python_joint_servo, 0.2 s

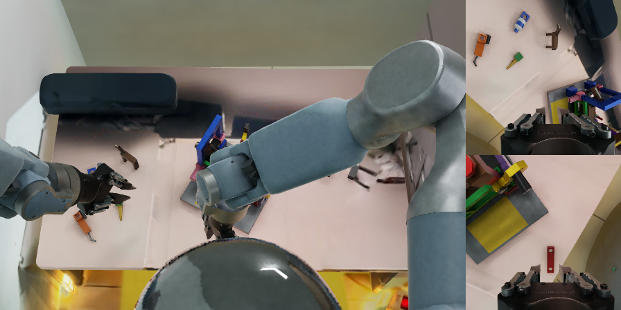R joints 36 79 -108 94 -120 27 21, 364 8 61, -5 17 -98, -95 -31 0, 30. L joints -66 -72 149 -108 150 14 13, 447 155 174, 25 -44 -86, 64 -59 48, 21. Camera 5 8 1215, 43 -5 -90, -11 -99 0
right.servo_j([0.627, 1.375, -1.889, 1.646, -2.103, 0.475, 0.364])
right.gripper.move(0.030)
left.servo_j([-1.147, -1.250, 2.607, -1.886, 2.621, 0.247, 0.230])
left.gripper.move(0.021)

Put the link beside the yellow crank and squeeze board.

right.servo_j([0.613, 1.377, -1.886, 1.642, -2.113, 0.473, 0.366])
right.gripper.move(0.031)
left.gripper.move(0.022)
